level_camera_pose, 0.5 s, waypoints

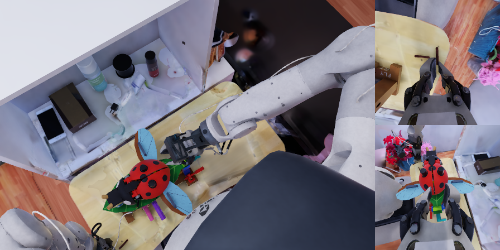R -61 902 178, -79 50 -36, -41 0 91, 27. L -260 1132 -105, 29 93 -21, -58 0 -82, 3. Camera 1150, 0 95 30, 100 0 0
R485726294421550464459500591027 L435783224529593479442500418003

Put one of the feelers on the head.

R485726294421550464458500591028 L426743249495600495477494403000
